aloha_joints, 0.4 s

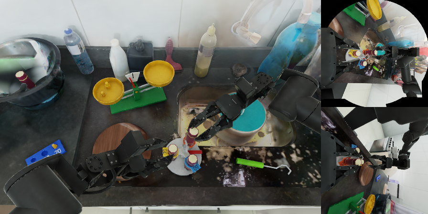R joints -62 -38 69 -89 -42 3 74, 376 55 117, -47 78 -41, 85 53 3, 31. L joints 47 72 37 -149 57 35 -23, 321 142 109, 38 -73 -57, -89 -45 -1, 41. Camera 140 162 691, 50 -1 -87, -1 -100 0
[0.813, 1.253, 0.644, -2.598, 0.992, 0.612, -0.396, 0.38, -1.076, -0.659, 1.210, -1.555, -0.730, 0.058, 1.292, 0.28]

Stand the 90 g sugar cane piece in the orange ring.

[0.813, 1.253, 0.644, -2.598, 0.992, 0.612, -0.396, 0.39, -1.089, -0.665, 1.221, -1.578, -0.711, 0.073, 1.276, 0.00]
